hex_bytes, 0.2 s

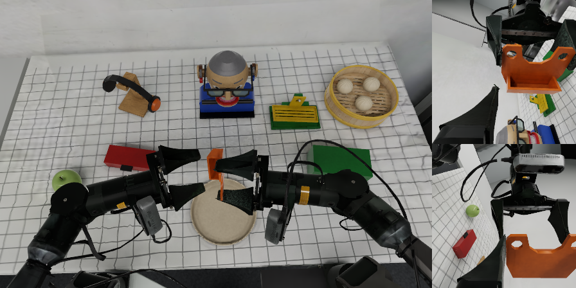R -1 511 169, -99 7 13, -2 -95 31, 88. L -53 520 190, 95 7 29, 3 95 -32, 94. Camera 857, -3 90 44, 100 3 0

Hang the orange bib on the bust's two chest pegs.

8008008008008008002DF7EA7F884080B8017FE0DD
